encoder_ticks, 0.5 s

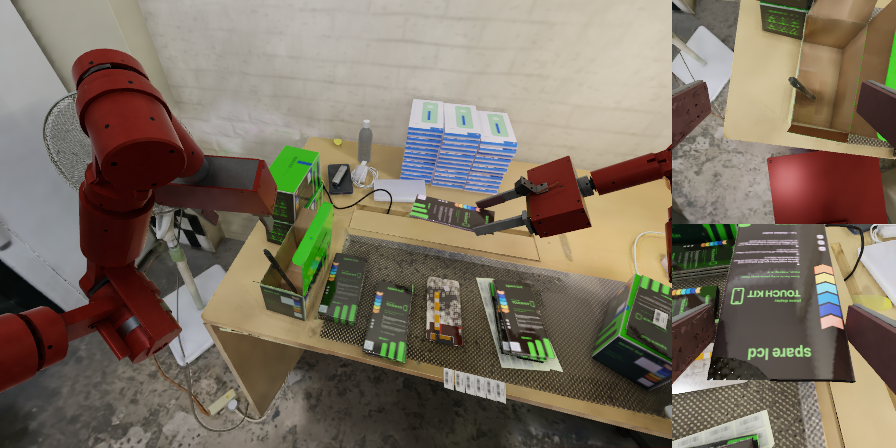R joints 153 -63 -94 -55 69 104 -61, 590 -300 167, 26 72 -65, 93 -36 -3, 78. L joints -143 -111 136 -110 -14 141 -54, 492 162 256, 42 -5 -91, -13 -99 -1, 90. Torso joints 589. Base. Head 0 45. Camera 111 1 629, 71 0 -71, 0 -100 -1
3785,1327,977,1418,2835,3230,1349,78,422,786,3597,797,1887,3652,1437,90,589,0,0,2048,2048,2560

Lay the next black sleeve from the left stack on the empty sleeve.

3785,1328,977,1418,2835,3230,1349,37,422,786,3597,797,1887,3652,1437,90,589,26,2,2078,2048,2559
